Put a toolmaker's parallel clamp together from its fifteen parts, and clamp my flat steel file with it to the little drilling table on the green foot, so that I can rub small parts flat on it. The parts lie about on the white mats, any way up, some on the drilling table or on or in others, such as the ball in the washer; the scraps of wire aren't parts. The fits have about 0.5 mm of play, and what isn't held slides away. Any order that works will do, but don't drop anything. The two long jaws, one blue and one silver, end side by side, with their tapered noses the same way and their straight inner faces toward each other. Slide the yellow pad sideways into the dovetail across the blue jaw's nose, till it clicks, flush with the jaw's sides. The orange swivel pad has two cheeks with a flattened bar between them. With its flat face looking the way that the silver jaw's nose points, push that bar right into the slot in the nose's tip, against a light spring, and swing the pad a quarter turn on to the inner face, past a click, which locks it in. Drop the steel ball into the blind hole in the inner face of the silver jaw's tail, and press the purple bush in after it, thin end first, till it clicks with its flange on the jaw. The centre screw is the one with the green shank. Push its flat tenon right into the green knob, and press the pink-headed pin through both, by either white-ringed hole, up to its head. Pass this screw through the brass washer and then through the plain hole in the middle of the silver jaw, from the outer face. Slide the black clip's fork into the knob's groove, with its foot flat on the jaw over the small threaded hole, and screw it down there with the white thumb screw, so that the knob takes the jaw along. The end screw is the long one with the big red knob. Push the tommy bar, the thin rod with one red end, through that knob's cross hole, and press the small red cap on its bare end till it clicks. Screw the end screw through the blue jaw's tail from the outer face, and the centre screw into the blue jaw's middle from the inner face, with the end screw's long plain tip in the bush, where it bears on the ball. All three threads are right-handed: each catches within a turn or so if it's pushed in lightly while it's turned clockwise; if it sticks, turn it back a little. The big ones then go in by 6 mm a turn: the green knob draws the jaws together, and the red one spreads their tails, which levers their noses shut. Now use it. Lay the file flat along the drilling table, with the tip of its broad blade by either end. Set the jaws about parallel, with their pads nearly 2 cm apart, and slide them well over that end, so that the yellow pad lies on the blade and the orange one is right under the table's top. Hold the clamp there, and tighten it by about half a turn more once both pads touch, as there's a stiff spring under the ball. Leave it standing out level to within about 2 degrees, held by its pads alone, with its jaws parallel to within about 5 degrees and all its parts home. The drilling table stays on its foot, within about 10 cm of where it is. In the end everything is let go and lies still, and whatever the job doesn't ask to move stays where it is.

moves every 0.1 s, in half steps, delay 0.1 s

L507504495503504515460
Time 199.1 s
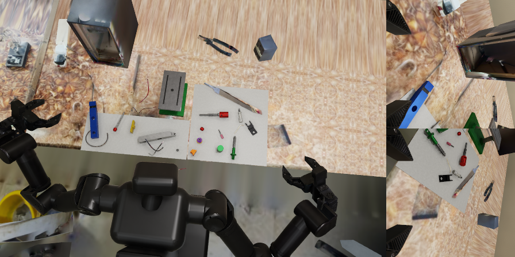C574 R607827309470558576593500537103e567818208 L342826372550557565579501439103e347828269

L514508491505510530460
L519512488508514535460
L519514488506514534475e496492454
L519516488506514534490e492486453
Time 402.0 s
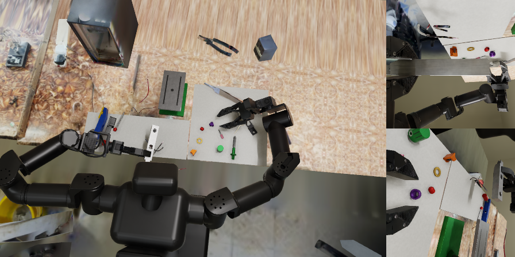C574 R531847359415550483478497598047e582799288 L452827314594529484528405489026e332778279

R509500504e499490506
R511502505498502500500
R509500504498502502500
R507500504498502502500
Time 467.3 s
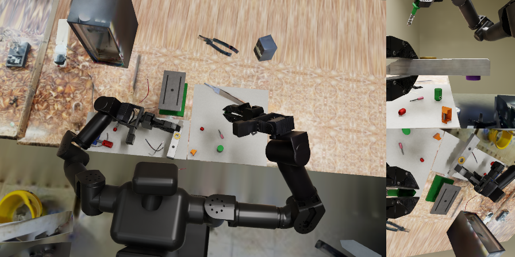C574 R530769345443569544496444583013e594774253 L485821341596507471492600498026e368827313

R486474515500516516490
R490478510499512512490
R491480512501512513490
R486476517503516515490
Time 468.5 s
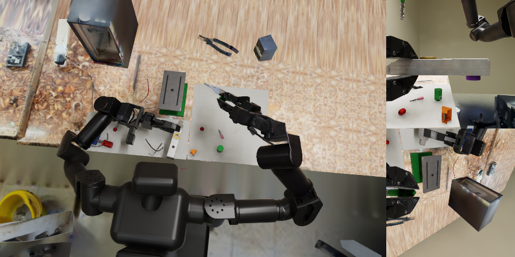C574 R524760356443551564543453577013e593776260 L485821341596507471492600498026e368827313

R486484515502516517490
R485486521501520521490
R486490515498516516490
R490492510499510512490 L500488502500494500490
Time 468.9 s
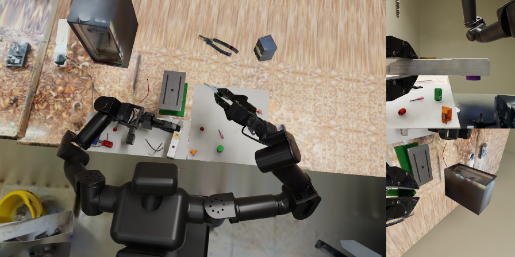C574 R522758360447545572559459569013e592777266 L485821341596507471492600498026e368827313

R491488510502510511490 L501478506502490502490
R493494511500510510490 L499470506503488503490
R491494510500510510490e500492498 L499470506503488503490
R493490511502510511490e503488488 L499472504502488502490
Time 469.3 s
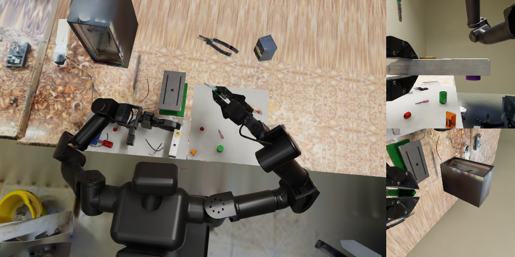C574 R520758363449541576567465565013e591778270 L485817342597509479491600499026e365826311

R502496509501508506490 L500484502502492500490
R498498508501506506490 L503488507502494500490
R496496509500508508490 L510488519502490500490
R496500509498510510490 L511482523502488500490
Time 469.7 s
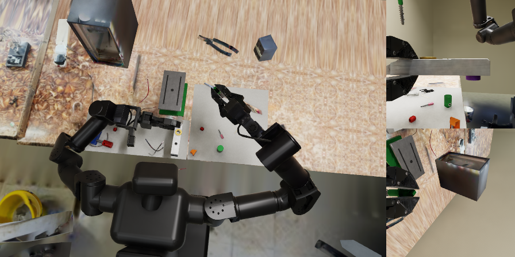C574 R519757364452538579573468560013e592777269 L486814344598510485490599499026e362825309

R493500511500510510490e502494492 L512482521502490500490
R493496511500508510490e502494490 L512484521504490501490
R496502509498508508490 L512482521504490499490
R496498509500508508490 L514484520502490498490
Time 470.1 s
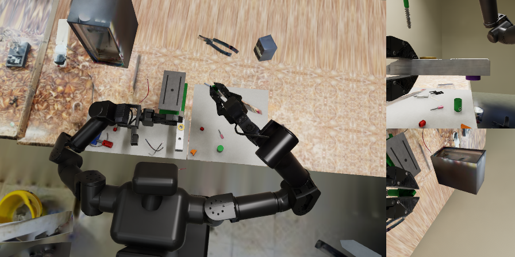C574 R518758366455536582579474555013e592776269 L488811349599511493489599500026e362825309

R494500509500508508490 L515488522502492498490
R494504507500508508490 L515492522502492498490
R494506507498508508490 L517490526502492498490e519514504
R496506507498508508490 L517488524500492498490e521514505
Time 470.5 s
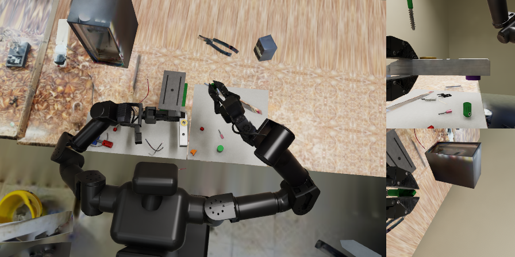C574 R518758368458533585584479550013e592777269 L491809354599510500490599500026e364827310

R494502509500508508490 L517490526500492498490
R492504508500508508490 L513494525502492500490
R492506508498506508490 L515492526502492500490
R492508506498506508490 L517492524502494498490
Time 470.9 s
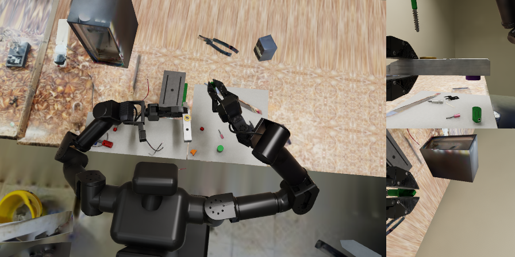C574 R517758370462531587588484544013e592777269 L493808359599510506490599500026e367828311

R492506508498508508490 L517494524500494498490
R492508508499508506490 L517496526500492498490
R490506508500506508490 L517496526502494498490
R490508506500506508490 L517496524500494498490
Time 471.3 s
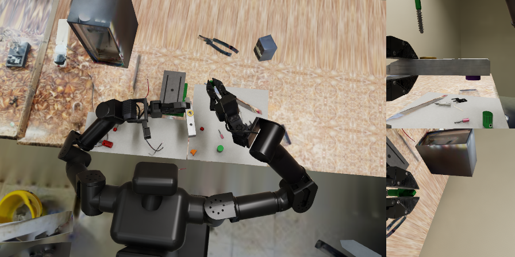C574 R516759372466529589592489538013e591778270 L496808364599509511491600500026e370829312

R494510507498508508490 L515494524500494498490
R494510507498508508490 L517494522502494498490
R490510506498506508490 L517496526502494498490
R490512506498506508490 L517496526500494498490
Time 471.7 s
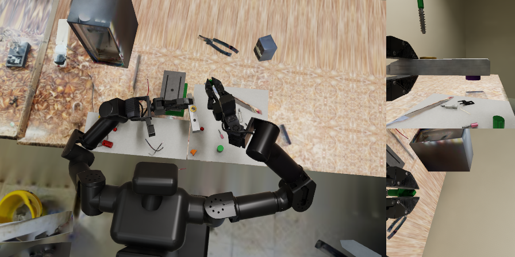C574 R516761374470528591594494533013e591779271 L499807369598509515491600501026e373830314

R490510508500506508490 L517496526500494498490
R490510506500506508490 L517496524500494498490
R492512506499506506490 L517496524
R492510506499506506490 L515496522502496498490
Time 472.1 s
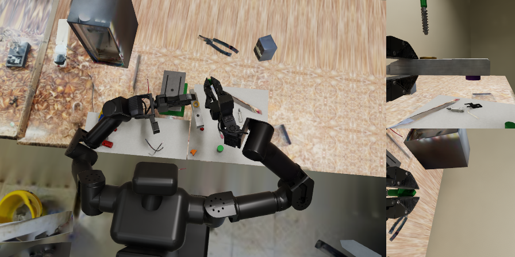C574 R515762375474526593596499527013e591781272 L502808374598508519492600500026e377831315

R491506504499504506490 L511496515e520508503
R491510502 L511496513500496498490e518508502
R493512503500500502490 L511498515
R493514503500502502490 L511500515
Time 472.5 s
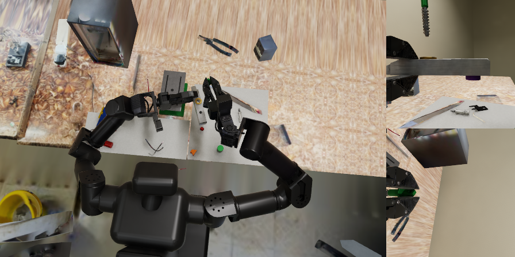C574 R514764376476526594597502524013e591782273 L504808378597507522493600501026e380832316

R496514501 L509498514500498498490
R496512501500500502490 L509496512
R496510501499500504490 L510498510502498500490
R498508502 L508498510
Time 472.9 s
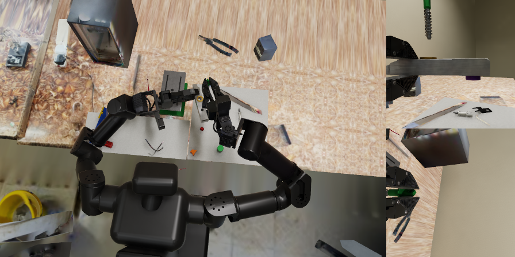C574 R513767377477526594597504523013e591783273 L506808380597506523493600501026e382832317

R498508502500502502490 L508496510500498498490
R498508502 L506498510
R496508501 L507498506
R496506501 L506500508502498500490
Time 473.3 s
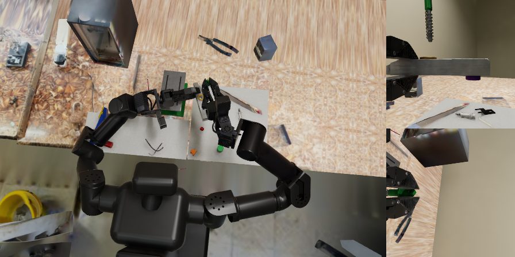C574 R513768377478526594598505522013e591784272 L507808382597506524494600501026e383832318

R496506501502500502490 L506498508
R496506501 L506496508
R498508502500502502490e496510507 L506496508500498498490
R498506502e496510509 L507496506
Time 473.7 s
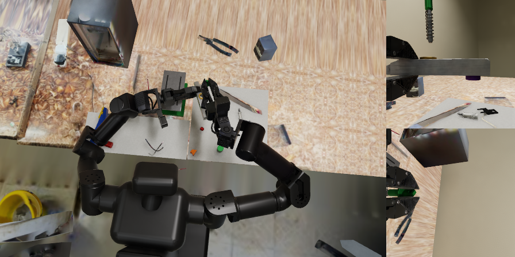C574 R513770377478525594598506521013e591785272 L508808384597506525494600501026e384832319

R494504501 L506500508
R496502501 L506500508500498500490
R498502502 L507498506
R496502501500500502490 L507496504
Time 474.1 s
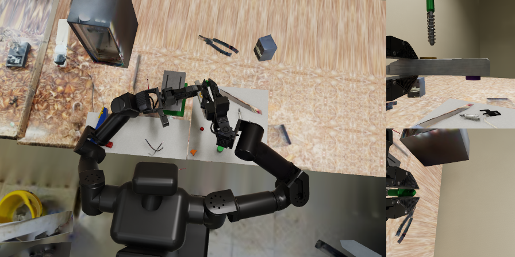C574 R513771378479525594598506520013e591786273 L509809385596505527494600501026e385832319

L503496503
L502496500
L502496498
L502496500
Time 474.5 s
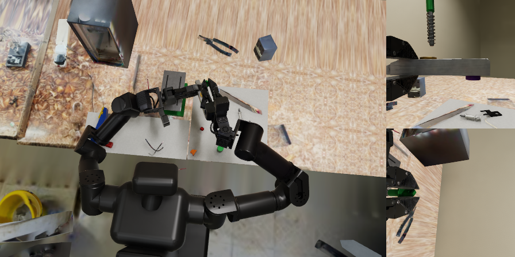C574 R513771378479525594598506520013e590786273 L509809386596506527494600501026e386832319

hold
hold
L502496498
L502496498
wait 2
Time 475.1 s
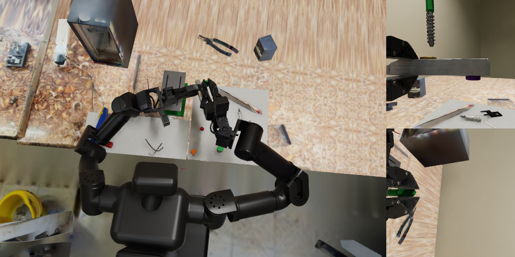C574 R512771378479525594598507520013e590787273 L509808386596505527494600501026e386832319

hold
R502502500
R502504500504500501490
R503508503
R502512500
R502510500502502500490
R502510500
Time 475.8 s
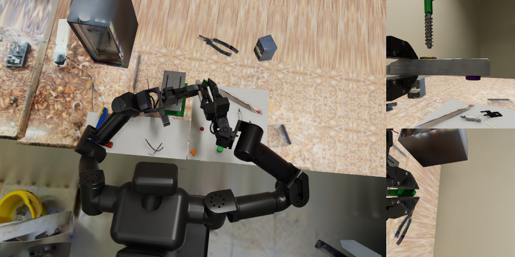C574 R513772378479523595598507520013e591787272 L509808386596505527494600501026e386832319

R502516500502500500490
R502510500
R500512498
R500510498
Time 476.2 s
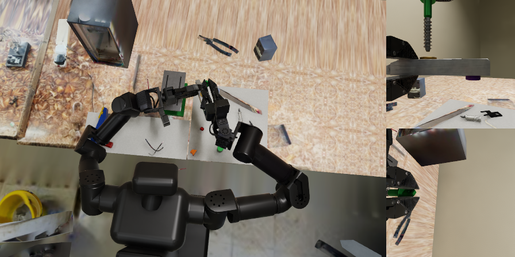C574 R513773378479521595598507520013e591788270 L509808386596505527494600501026e386832319

R500512500
R500510500
R500508500
R500504498
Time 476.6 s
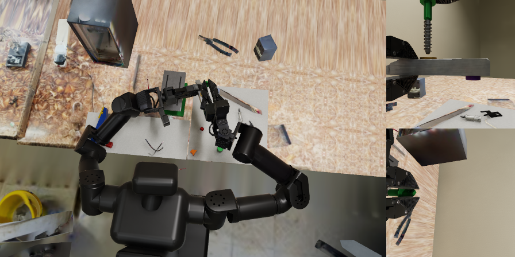C574 R513774379479521595598507520013e591788270 L509808386596505527494600501026e386832319

R500504498
R500504500
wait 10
R500504500
R500506500
R498508498
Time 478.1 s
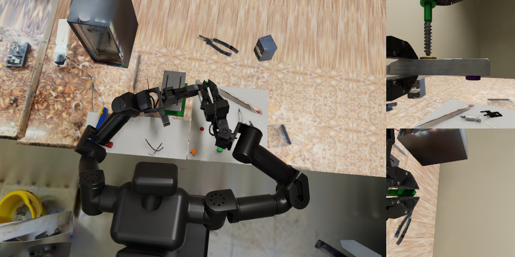C574 R513775379479521595598507520013e591788269 L509808386596505527494600501026e386832319

R498508498
R498508500
R496508499
R497508497
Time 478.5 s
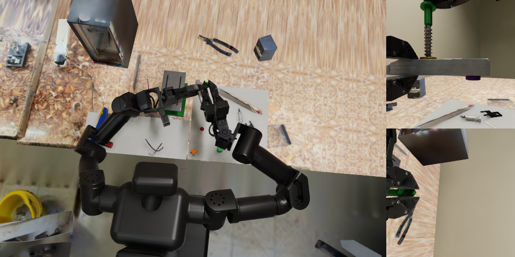C574 R513777379479522595598507520013e592788269 L509808386596505527494600501026e386832319

R497508497
R498508500
R498508500
R500508500
